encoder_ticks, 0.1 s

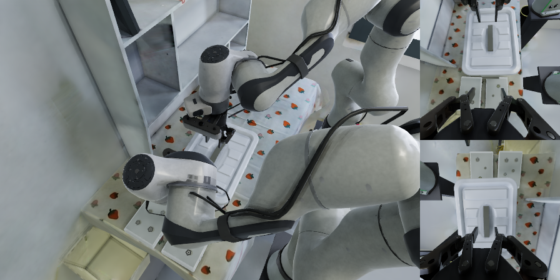R joints 51 4 -7 -119 1 122 -46, 393 92 259, 0 2 -100, 100 1 0, 46. L joints 5 -23 7 -151 -19 123 112, 388 309 242, 0 -34 -94, -100 0 0, 69. Camera 153 578 989, 28 -53 -80, -89 -46 0
2630,2089,1970,696,2056,3441,1520,46,2100,1790,2129,335,1828,3448,3324,69

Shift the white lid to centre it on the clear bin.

2629,2063,1969,693,2044,3409,1518,46,2100,1790,2129,335,1828,3448,3324,70
